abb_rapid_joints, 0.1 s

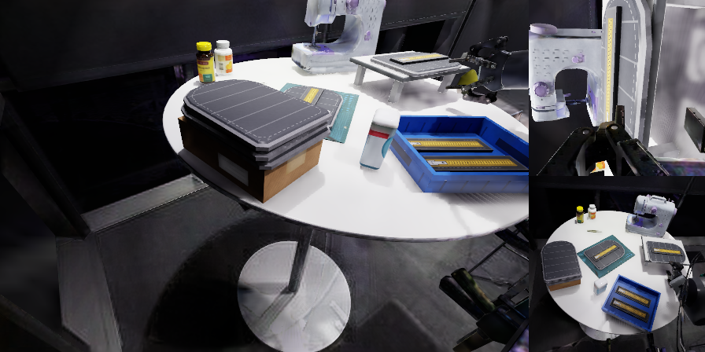R joints -36 21 6 -135 149 133 102, 587 -254 86, 94 -9 -33, -33 1 -94, 58. Camera 289 508 273, 64 -44 -63, -54 -84 4
MoveAbsJ [-36.1,20.9,5.9,-135.3,148.8,132.8,102.1], vmax, fine, tool0;
g_MoveTo 58.4;

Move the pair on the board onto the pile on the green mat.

MoveAbsJ [-35.4,23.1,6.3,-131.1,150.5,134.6,103.4], vmax, fine, tool0;
g_MoveTo 57.9;
